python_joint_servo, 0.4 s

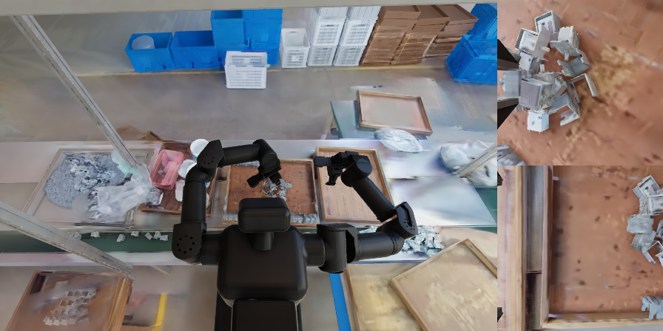R joints -30 -68 28 -111 8 29 81, 451 -349 218, 17 21 -96, 98 -1 17, 107. L joints -99 5 -104 -77 -64 -60 -21, 438 -95 184, 17 -24 -96, 87 49 3, 30. Camera -198 20 1274, 56 3 -83, 1 -100 -2
right.servo_j([-0.528, -1.179, 0.484, -1.937, 0.143, 0.513, 1.409])
right.gripper.move(0.107)
left.servo_j([-1.726, 0.081, -1.815, -1.339, -1.116, -1.054, -0.369])
left.gripper.move(0.030)

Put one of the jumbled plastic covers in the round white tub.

left.servo_j([-1.782, 0.191, -1.765, -1.425, -0.894, -1.082, -0.586])
left.gripper.move(0.019)
